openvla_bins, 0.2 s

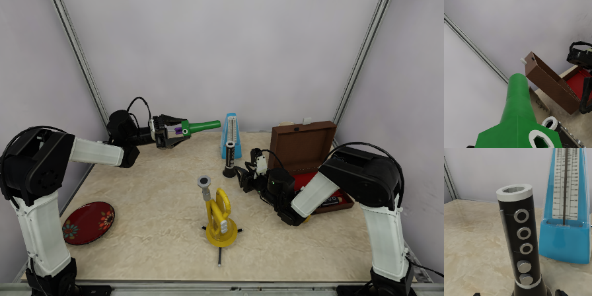R 74 70 780, -55 -49 67, 83 -25 50, 48. L -122 -61 696, 99 -17 4, 17 97 -15, 50. Camera 659, 0 -77 -64

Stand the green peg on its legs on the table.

130 99 115 85 114 142 129 128 128 127 128 128 128 120
